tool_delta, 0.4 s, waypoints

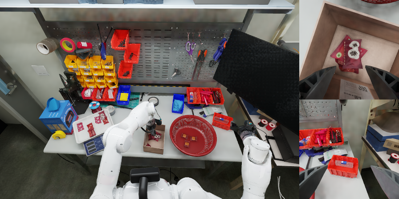R 589 860 558, 23 47 85, 97 0 -26, 77. L 8 1036 593, 13 99 3, 17 1 -99, 53. Camera 1120, -1 74 67, 100 2 0

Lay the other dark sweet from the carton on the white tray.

R500500500500500500500 L504505561496505499501
